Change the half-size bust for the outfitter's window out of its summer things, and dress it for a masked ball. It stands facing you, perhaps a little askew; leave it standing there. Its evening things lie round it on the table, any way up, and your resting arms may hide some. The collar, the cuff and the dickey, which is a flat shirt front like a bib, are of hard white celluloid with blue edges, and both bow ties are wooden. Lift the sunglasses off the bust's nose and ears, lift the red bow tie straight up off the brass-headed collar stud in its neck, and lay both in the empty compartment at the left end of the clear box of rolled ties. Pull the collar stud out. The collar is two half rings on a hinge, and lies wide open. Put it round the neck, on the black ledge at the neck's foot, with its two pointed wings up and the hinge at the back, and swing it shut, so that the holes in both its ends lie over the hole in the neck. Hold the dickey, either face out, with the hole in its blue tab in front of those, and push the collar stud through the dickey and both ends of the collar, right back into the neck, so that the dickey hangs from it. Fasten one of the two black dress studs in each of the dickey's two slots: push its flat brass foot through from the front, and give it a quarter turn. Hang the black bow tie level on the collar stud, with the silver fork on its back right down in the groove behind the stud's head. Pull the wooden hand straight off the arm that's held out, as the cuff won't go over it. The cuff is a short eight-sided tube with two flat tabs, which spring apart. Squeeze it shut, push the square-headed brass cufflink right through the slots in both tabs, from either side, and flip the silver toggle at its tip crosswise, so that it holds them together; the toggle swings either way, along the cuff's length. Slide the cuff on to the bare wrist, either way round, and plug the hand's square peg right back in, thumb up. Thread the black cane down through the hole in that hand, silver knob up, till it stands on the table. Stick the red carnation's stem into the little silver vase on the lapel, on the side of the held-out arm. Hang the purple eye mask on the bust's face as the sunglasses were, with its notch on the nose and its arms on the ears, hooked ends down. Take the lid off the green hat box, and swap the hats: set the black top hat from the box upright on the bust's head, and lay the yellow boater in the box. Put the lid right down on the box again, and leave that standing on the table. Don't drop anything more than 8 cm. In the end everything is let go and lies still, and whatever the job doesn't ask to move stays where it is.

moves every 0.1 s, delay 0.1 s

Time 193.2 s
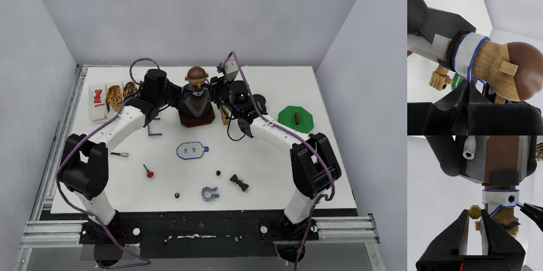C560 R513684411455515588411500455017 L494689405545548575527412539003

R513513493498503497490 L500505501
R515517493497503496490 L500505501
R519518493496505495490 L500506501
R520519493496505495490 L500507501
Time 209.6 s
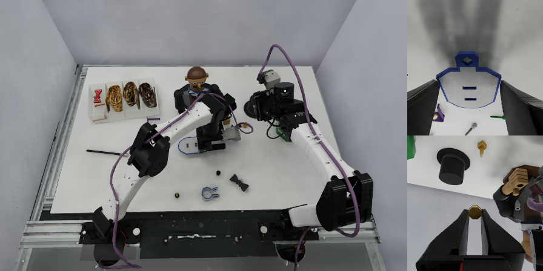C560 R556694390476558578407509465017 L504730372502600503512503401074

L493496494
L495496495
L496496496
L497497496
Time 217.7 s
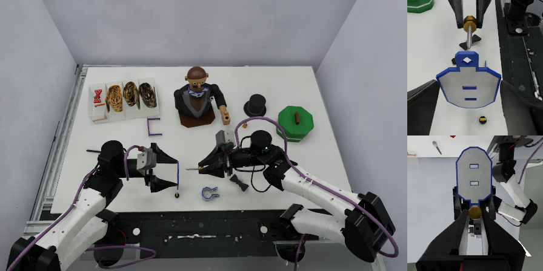C560 R502688328401512494506500400017 L486695328599508506506500400074

R499497501
R499498501
hold
hold
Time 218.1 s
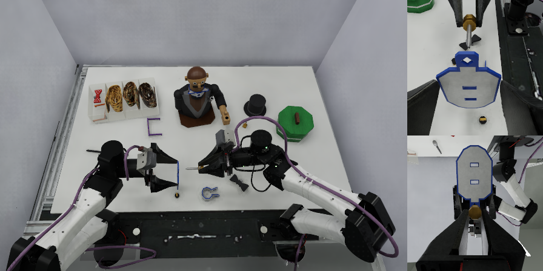C560 R502687328401512494506500400017 L486695328599508506506500400074

hold
R498499501
R495497501501501501490
R495497502
R492497501
R491496501
R492495502
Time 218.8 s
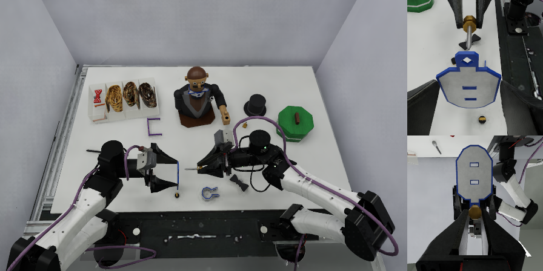C560 R501687328401512494506500400017 L486696328599509506506499400074

R495495502
R497495503502502502490
R498496503
R498496502
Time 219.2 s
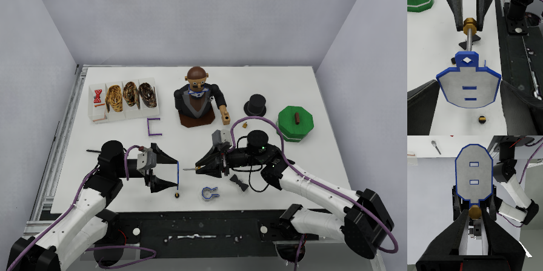C560 R500687328401512494506499400017 L486696328599509506506499400074

R498496502
R498497501
R499498501
hold
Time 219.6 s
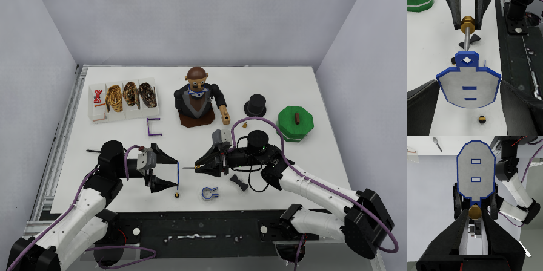C560 R499686328401511495505501400017 L486696328599509506506499400074

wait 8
R499502499
R497501499
R495501498
R494501498
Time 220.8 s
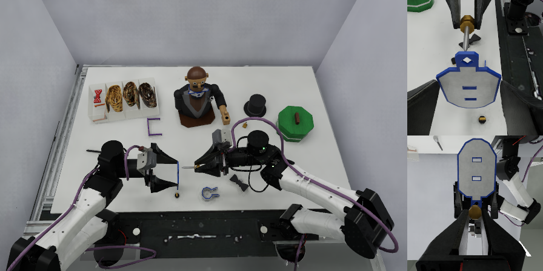C560 R499686328401511495505501400017 L486696328599509506506499400074

R494500499
R494498500
R495496501
R496495501
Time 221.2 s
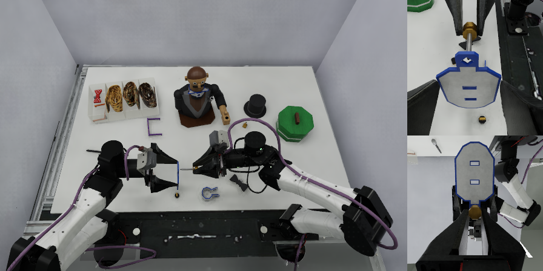C560 R497687327401512495505500400017 L486696328599509506506499400074

R497494501
R498494501
R498494501
R498494500
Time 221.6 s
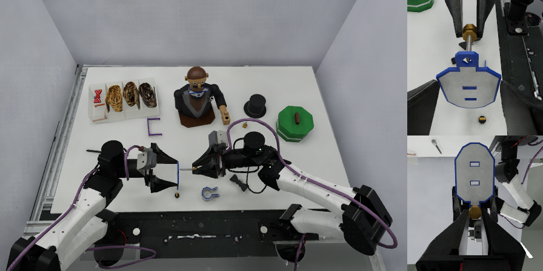C560 R497687327401512495505500400017 L486696328599509506506499400074

R498495500
R499497500
hold
hold
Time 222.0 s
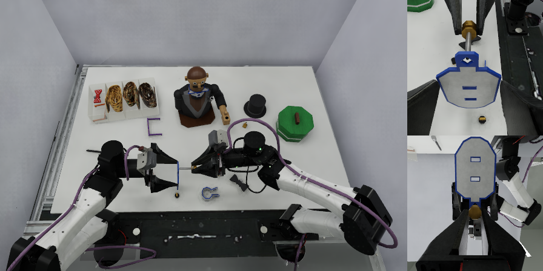C560 R497686327401511495505501400017 L486696328599509506506499400074

hold
R499501500499500499490
R497501500
R496500500
R495501499499500498490
R495501499
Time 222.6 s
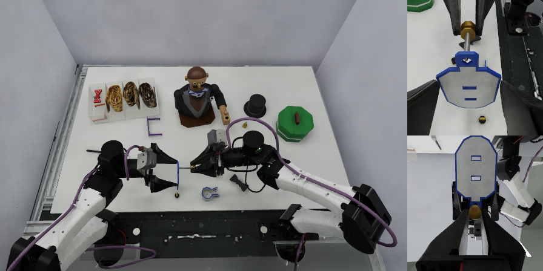C560 R496685328401511495505501400017 L486696328599509506506499400074

R495501500
R497501500
hold
hold
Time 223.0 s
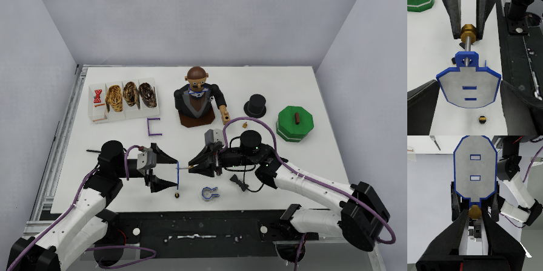C560 R494685328401511495505501400017 L486696328599509506507499400074

hold
R497500499
R494500499
R494500499
R493500501
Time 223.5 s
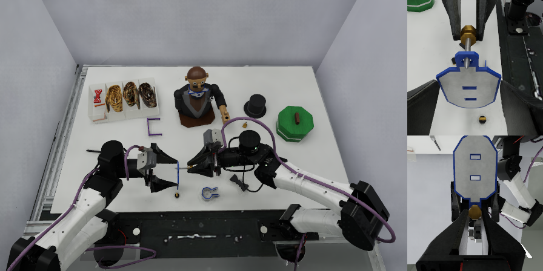C560 R493685327401512495505501400017 L486696328599509506507499400074

R493500501
R494500501
R494500500
R493500500
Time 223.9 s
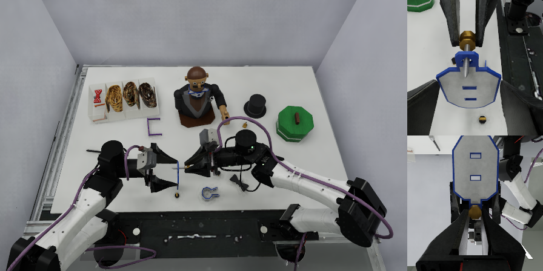C560 R491685328401513495505501400017 L486696328599509506507499400074

R494499500
R496499501
R498499501
hold
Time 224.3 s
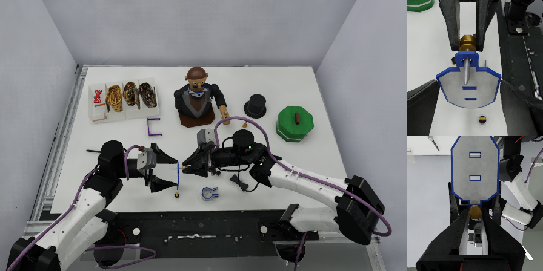C560 R490685327401513495505500400017 L486696328599509506507499400074

hold
L500499500501500500514
L501499499
hold
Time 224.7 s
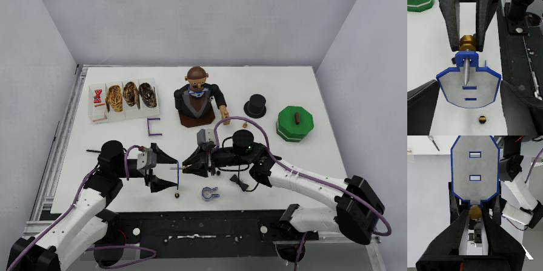C560 R490685328401513495505500400017 L486696328599509506507499400079

L500500500500500500492
L500500501500500500491
L500500501500500501493
hold
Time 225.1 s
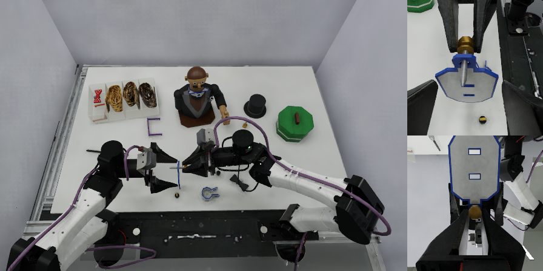C560 R489685328401513495505500400017 L486695328599508506507499400078

hold
hold
L500500501500500500514
L500501500499500500514
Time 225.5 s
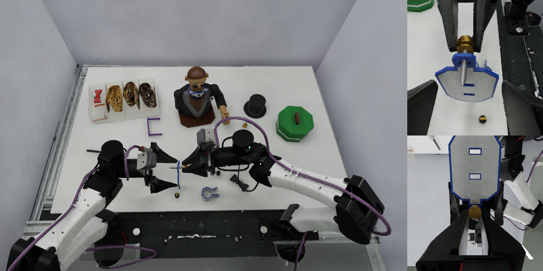C560 R489685328401512495505501400017 L486696328599509506506500400079

L496501500499500500511
L493501499
L489501498
L487500497
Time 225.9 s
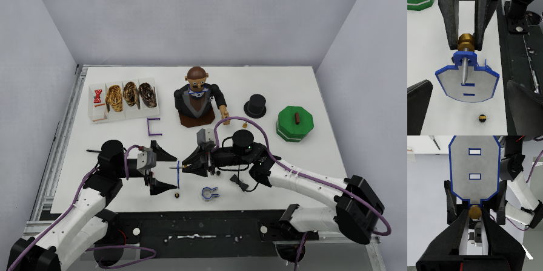C560 R489685328401512495505501400017 L485696328599509507507499400091

L484500495500501500500
L484500493
L486500493499503500500
L488499492499504500500
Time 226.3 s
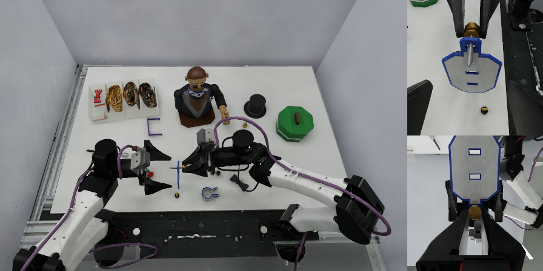C560 R489685328401512495505501400017 L480696329599510509509499400091

L490499492499504500500
L490499493499503499500
L491499493499503499500
L491499493499503498500
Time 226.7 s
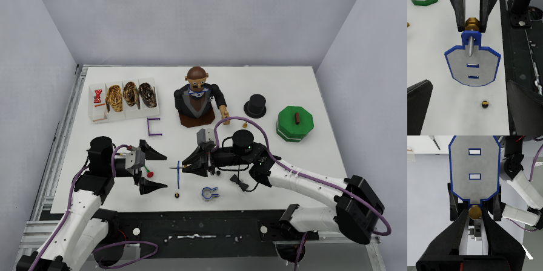C560 R489685328401512495505501400017 L477695329599510509509500400091

L492497493500504498500
L495499494499503498500
L497500493499503498500
L499501493498503499500
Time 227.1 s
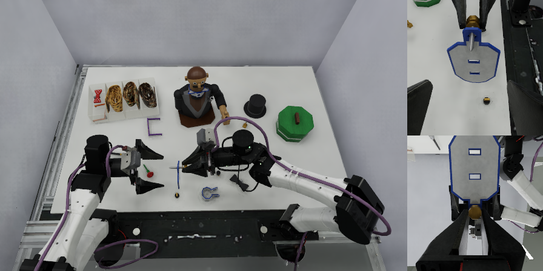C560 R489685328401512495505501400017 L475694329599510509509502400091

L499501494498503499500
L500500495498502499500
L500500495498502498500
L500500496498502498500
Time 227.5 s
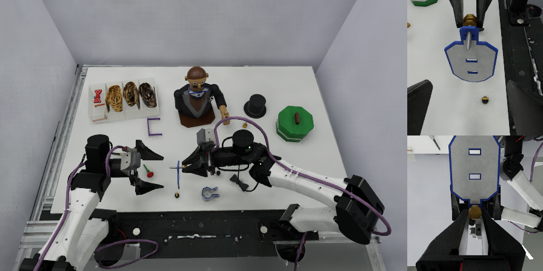C560 R489685328401512495505501400017 L475694328599510508507502400091

L500502497498501499500
L500502498
L500502498
L500503499
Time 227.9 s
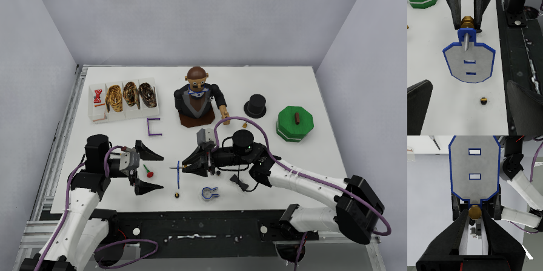C560 R489685328401512495505501400017 L475694327599509506506501400091

L500503499
L500503499
L500503499
L500502500
hold
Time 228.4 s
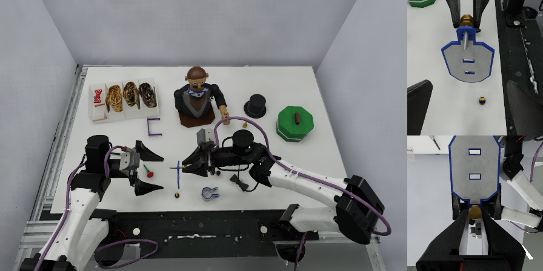C560 R489685328401512495505501400017 L475695327599509506506500400091

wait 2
R501501502500502499490 L501499506503500500500
R501501506499504499490 L502498511506500500500
R503501511499507499490 L503496520511499500500
R504502517499511499490 L504495528515499500500
R506503522499514499490 L506494538519498500500
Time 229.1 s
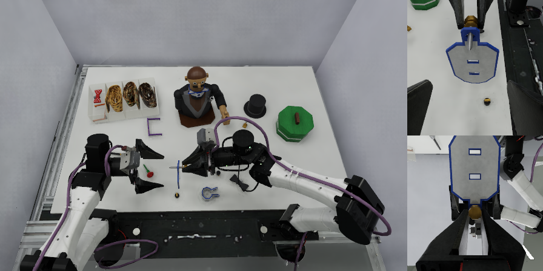C560 R489685328401512497503501400017 L475694330599508507506504400091

R507504525499517498490 L506493547522497500500
R507506526498517498490 L507491549524497500500
R509508530498520498490 L507488552526496500500
R510510533498522497490 L507483554529496500500
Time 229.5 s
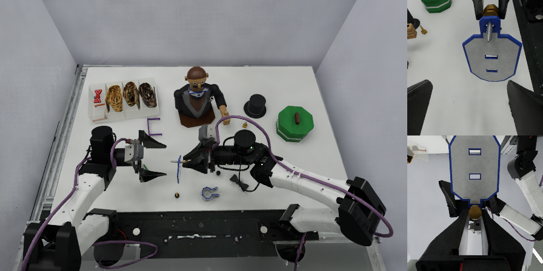C560 R490684332401512507493501400017 L476697341599508508507514401091

R511510532498521497490 L507479551529496500500
R511510533498521498490 L507478554530495500500
R512510533498521498490 L508478555531495500500
R512510531498521498490 L508480553529496500500
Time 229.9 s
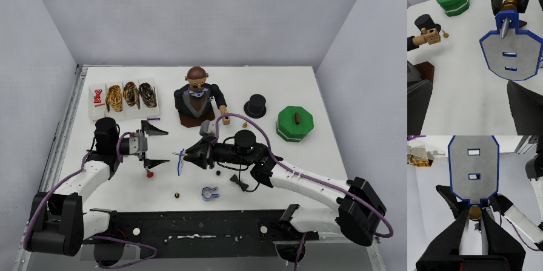C560 R491685339403513521478500402017 L478696353599506511509530405091

R511509531498520498490 L508480555529495500500
R511509529498519498490 L508479556530495500500
R510509526499517498490 L507480552529495500500
R509509526499517498490 L507480554528495499500
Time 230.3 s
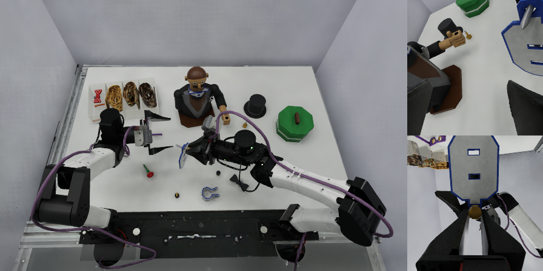C560 R493685345407514535464499407017 L479696367599504514511546412091

R509510527499518498490 L507481554528495499500
R508510526498517498490 L508481554528495499500
R508509529498519498490 L508481555528495500500
R509506531499520499490 L508480555528495500500
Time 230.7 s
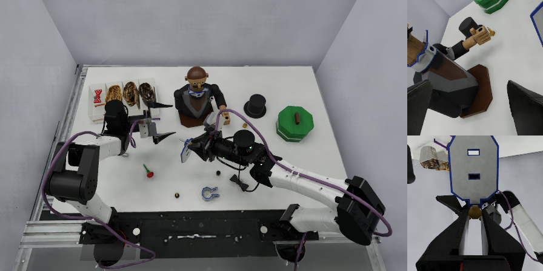C560 R495687350413516547453499412017 L481695380599501516512561422091

R508504529500518499490 L507481548525495500500
R508500530500519500490 L506483543522495499500
R507497532501520500490 L506485538520495499500
R507494535501522501490 L505485529516495499500
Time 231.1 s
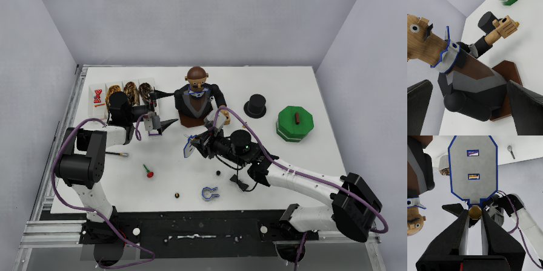C560 R497690356421520558440498420017 L482694392598499518513573433091

R508494536502523501490 L504485521512495499500
R509495535501523501490 L503485513509496499500
R510495534502523501490 L503486511508496500500
R511494538502525501490 L503486511508496500500
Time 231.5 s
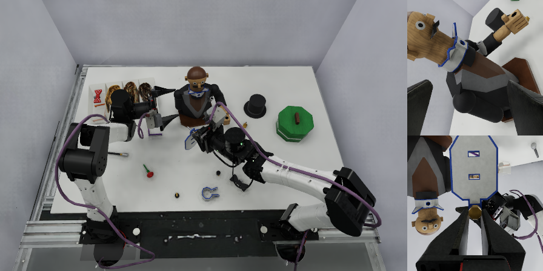C560 R499691364433522571427499431017 L483694396598498519514577437091

R512495541501528501490 L503487511507496500500
R514495543501529501490 L502489509505497499500
R515496542501530500490 L501493506503498499500
R518498539501529500490 L499497503
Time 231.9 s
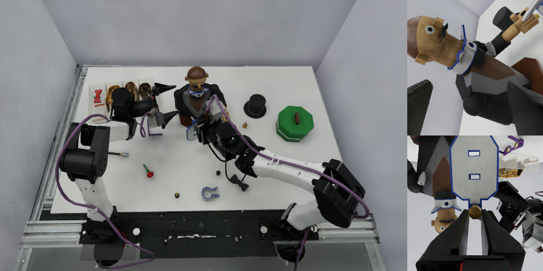C560 R501691374449522583415499448017 L483691398598496521515580442091

R519500538501529499490 L500499502
R519502532500525498490
R518502528500522498490
R514501523500516498490
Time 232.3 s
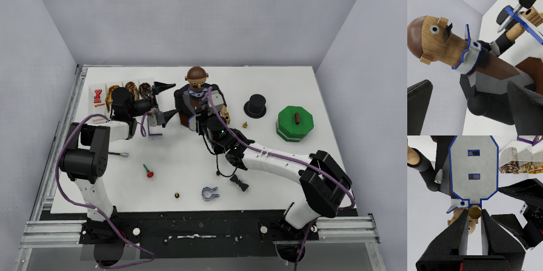C560 R502691383467521592406500467017 L483690399598496522516581444091

R510500521500512498490 L500503499
R508501520500509498490 L500502499
R508502520500507498490
R509503518500506498490
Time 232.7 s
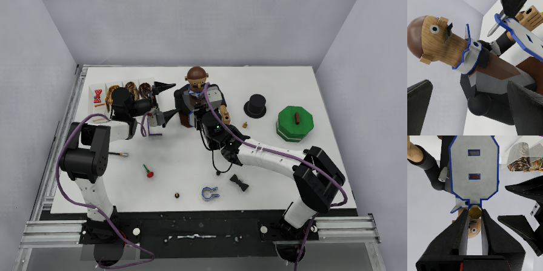C560 R503690387474521594404500473017 L483690399598496522516582444091

R508503517500506498490
R506501517500505498490
R503500517500504499490
R504501515500504498490
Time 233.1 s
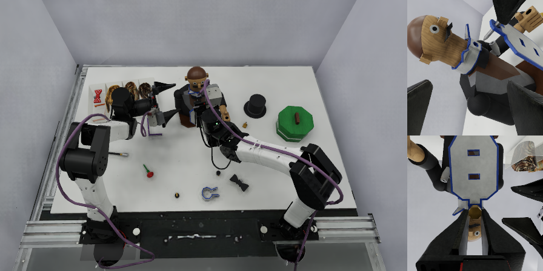C560 R503691390476521595403500475017 L483690399598496522516581444091

R505502511500503498490
R505503508500503498490
R505503507500503498490
R505503508500503498490
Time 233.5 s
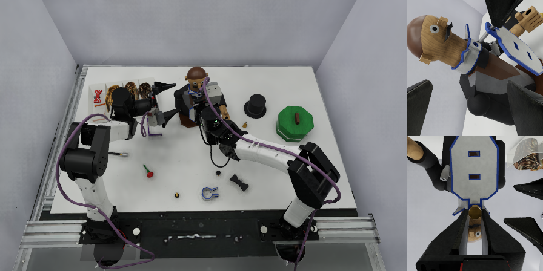C560 R503690391477521595403500476017 L483690399598496522516581444091

R505503508500503498490
R505502507500502498490
R504500504
R502499502
